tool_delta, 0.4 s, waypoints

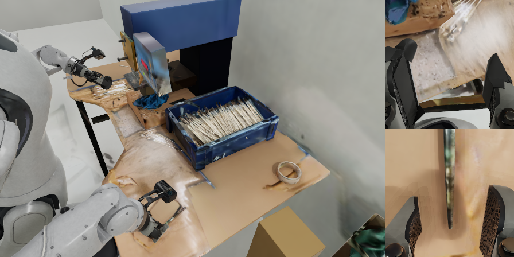R -109 724 362, 30 91 28, 70 -1 -71, 43. L -378 551 937, 89 42 -19, 9 -56 -82, 43. Camera 751, 0 66 75, 100 0 0

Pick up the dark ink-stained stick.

R493500515500500500499 L463525528490504483499
